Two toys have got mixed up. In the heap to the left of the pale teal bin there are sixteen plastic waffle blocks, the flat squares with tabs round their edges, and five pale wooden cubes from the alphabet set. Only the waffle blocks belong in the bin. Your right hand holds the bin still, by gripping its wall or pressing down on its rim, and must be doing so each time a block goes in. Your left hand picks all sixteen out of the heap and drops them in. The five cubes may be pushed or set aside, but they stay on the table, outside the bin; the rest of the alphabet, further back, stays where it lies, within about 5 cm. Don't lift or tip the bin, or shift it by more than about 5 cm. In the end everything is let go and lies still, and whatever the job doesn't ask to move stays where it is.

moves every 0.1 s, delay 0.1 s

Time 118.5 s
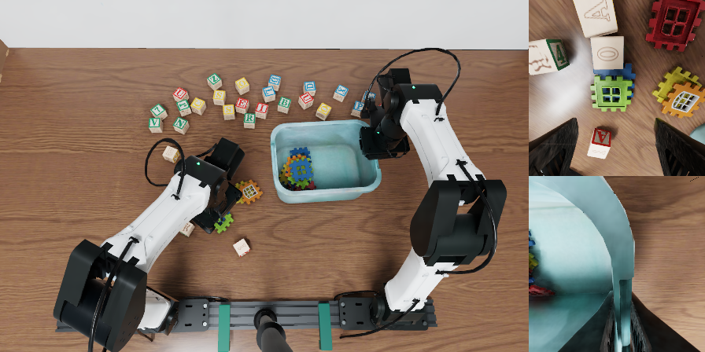C570 R571701338499600498600501507013 L478709304502600502562498578069

L497532495495500502500
L498526496496500502500
L499519497497500501500
L499515497497500501500
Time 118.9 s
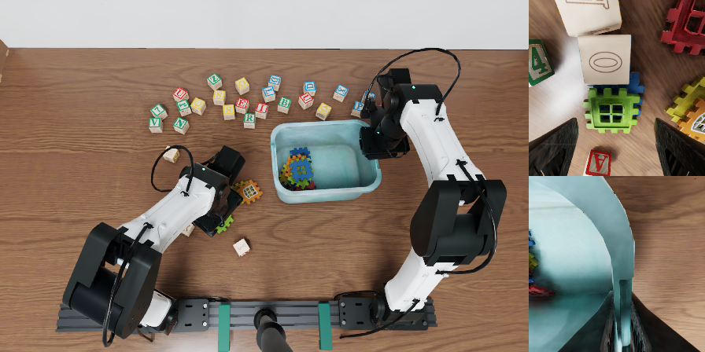C570 R571701338499600498600501507013 L478718304501600500562499578069

L499512497497500501500
L499510498
L499508497
L499507497
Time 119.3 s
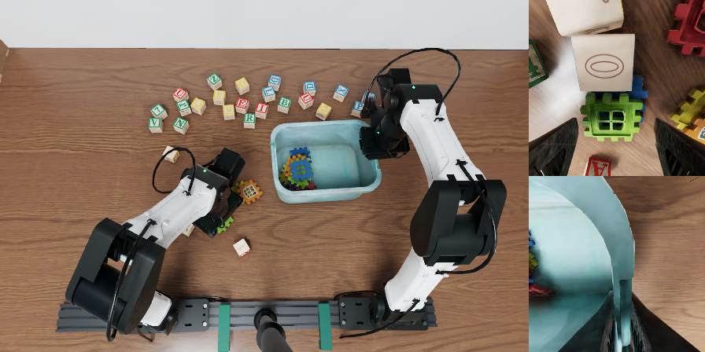C570 R571701338499600498600501507013 L478720304501600500562500578069

L500507498
L500506498
L500506498
L500504498
L500502499
